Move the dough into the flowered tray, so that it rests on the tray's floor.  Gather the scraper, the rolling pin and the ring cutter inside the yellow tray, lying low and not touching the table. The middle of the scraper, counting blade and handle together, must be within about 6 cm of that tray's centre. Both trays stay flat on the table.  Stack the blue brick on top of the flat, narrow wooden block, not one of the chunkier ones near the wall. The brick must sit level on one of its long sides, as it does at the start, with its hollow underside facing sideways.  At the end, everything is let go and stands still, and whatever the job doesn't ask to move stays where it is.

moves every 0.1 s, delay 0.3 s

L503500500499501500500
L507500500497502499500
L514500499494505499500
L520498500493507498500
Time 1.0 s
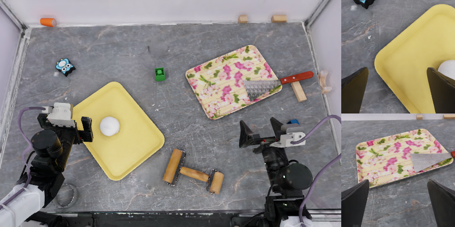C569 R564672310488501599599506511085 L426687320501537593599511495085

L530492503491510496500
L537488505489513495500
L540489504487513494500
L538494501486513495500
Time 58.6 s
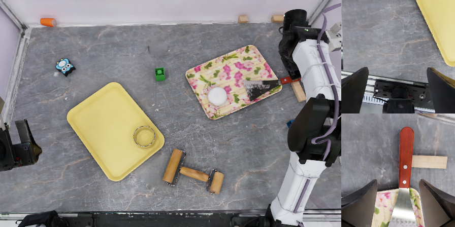C569 R608686359564575518524503403061 L409652286491585551599501516084

R502504489495503501500 L501486504506501499500
R502504490495502501500 L501486504506501499500
R502504490495502501500 L501486504506501499500
R502504490495502500500 L501486504506501499500
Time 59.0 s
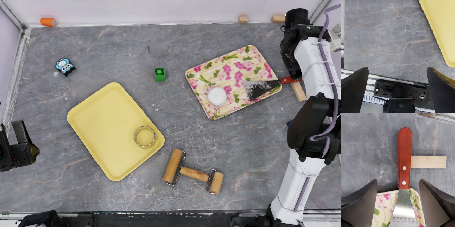C569 R609686359563576516522502402061 L407652286490585551598501518084

R502503490495502500500 L501486504506500499500
R502503490495502500500 L501488503506500499500
R502503490496502500500 L501491503504500499500
R502503490496502500500 L501492503504500499500
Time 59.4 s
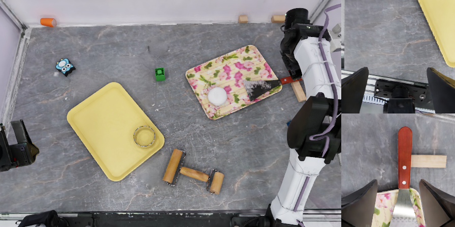C569 R609686359562577515522502402061 L407651286490585552598501517084

R502503490496502500500 L501493503504500499500
R502503490496502500500 L501492503504500499500
R502503490496502500500 L501493503504500499500
R503503490496502500500 L500493503504500499500
R502503491496502500500 L500493503504500499500
R502503492496501500500 L500493503504500499500
R502502494497501500500 L501493503503500499500
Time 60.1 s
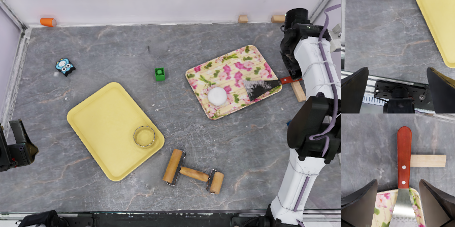C569 R608686359562577515521501402061 L408650286490584553598501517084

R502502495 L501493503503501499500
R502502495 L501493503503501499500
R502502496 L500493503503500499500
R502502496 L500494503
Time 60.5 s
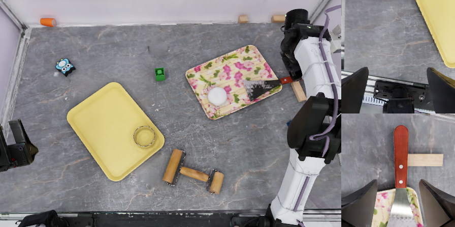C569 R608687358562577513521500402061 L407650286491584554598500517084

R502502496 L500494503
R502502496 L501494502
R502502496 L501494503
R502502496 L500494502
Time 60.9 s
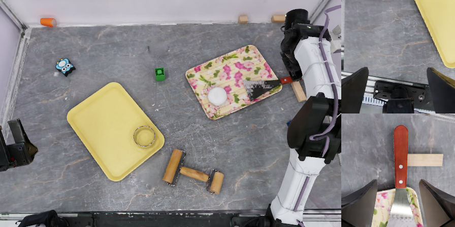C569 R609687357562577513521500402061 L407650286491584554598499517084

R502501498 L500494502
L501494502
L501494503
L501494503
L501494503
